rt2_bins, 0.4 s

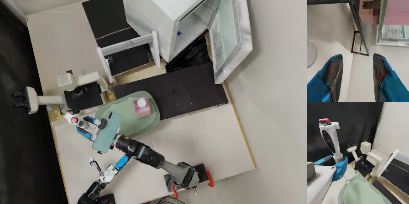R 385 112 458, 67 67 -31, 71 -70 3, 33. L 219 -26 188, 56 -80 -23, 13 -19 97, 48. Camera 172 -140 1534, 20 -6 -98, -30 -96 0

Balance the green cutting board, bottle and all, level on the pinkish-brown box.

0 129 126 119 127 128 128 214 119 117 90 153 145 123 168
